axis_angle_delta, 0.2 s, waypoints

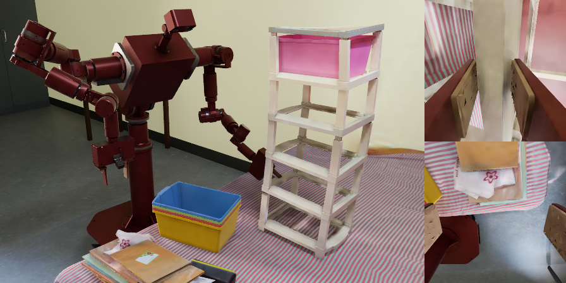R 331 -408 397, -2 0 -100, 1 -100 0, 74. L 474 337 211, 91 9 -41, 41 4 91, 22. Camera 1510 -999 1000, -70 63 -34, 67 75 0

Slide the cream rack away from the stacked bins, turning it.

right position: 0.0 0.0 0.0; rotation: -0.32 0.78 -0.54 0.1
left position: 1.3 -0.7 0.1; rotation: 0.02 0.00 1.00 1.4; gripper: 0.0
